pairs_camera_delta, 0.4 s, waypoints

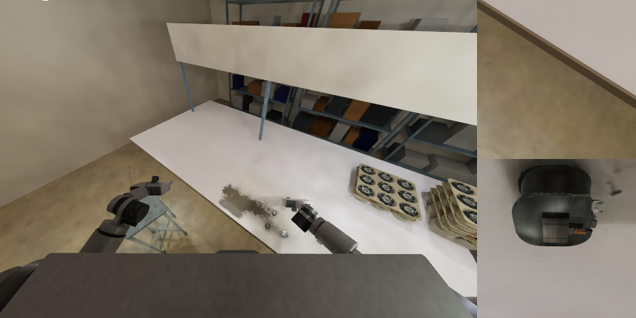R 349 279 899, 6 16 99, -100 -4 7, 56. L -425 133 762, 1 -9 100, 100 1 -1, 78. Base. Camera 890, 1 -69 -72

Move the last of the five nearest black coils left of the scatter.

R: position x=-4 y=-7 z=-66 rotation rx=-0.2 ry=+5.7 rz=+6.4 | L: position x=+0 y=+0 z=+0 rotation rx=-0.1 ry=+0.0 rz=+0.0 grip=-1 | base forward=+0 left=+0 turn_left=+0.0
